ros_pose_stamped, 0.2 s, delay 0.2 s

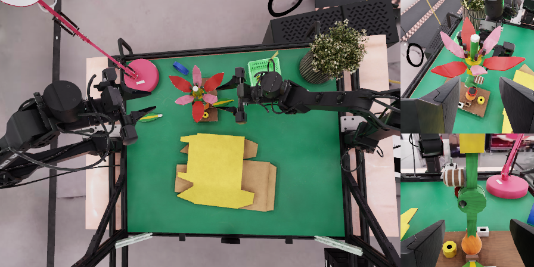R 149 20 138, 2 97 -25, 100 -2 -1, 58. L 107 192 345, 26 -79 -55, -94 -33 2, 34. Camera 0 1 854, 4 12 -99, -2 -99 -12
right_pose: {position: {x: 0.1493, y: 0.0202, z: 0.1383}, orientation: {x: -0.568, y: -0.551, z: -0.432, w: 0.432}}
right_gripper: {position: 0.0581}
left_pose: {position: {x: 0.1072, y: 0.1918, z: 0.3446}, orientation: {x: 0.721, y: -0.507, z: 0.380, w: 0.281}}
left_gripper: {position: 0.0341}

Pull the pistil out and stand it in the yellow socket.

right_pose: {position: {x: 0.1495, y: 0.0203, z: 0.1385}, orientation: {x: -0.568, y: -0.551, z: -0.433, w: 0.432}}
right_gripper: {position: 0.0577}
left_pose: {position: {x: 0.1210, y: 0.1578, z: 0.3332}, orientation: {x: 0.717, y: -0.505, z: 0.389, w: 0.284}}
left_gripper: {position: 0.0358}
